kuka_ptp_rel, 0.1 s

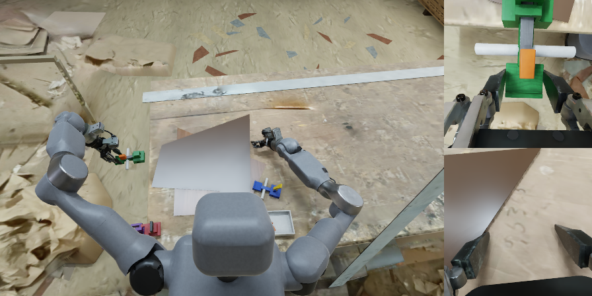R joints 5 45 -47 70 72 -30 -3, 748 -204 6, 67 34 -66, 47 -88 2, 86. L joints 112 45 -37 -52 -75 -21 77, 518 500 132, 6 -36 -93, -98 -17 0, 46. Camera -113 31 1141, 57 -2 -82, 0 -100 2

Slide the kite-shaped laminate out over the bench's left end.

R: PTP_REL {A1 0.29, A2 0.40, A3 -0.43, A4 -0.09, A5 0.37, A6 0.07, A7 0.42}
R: GRIP(86.4)
L: GRIP(0.0)
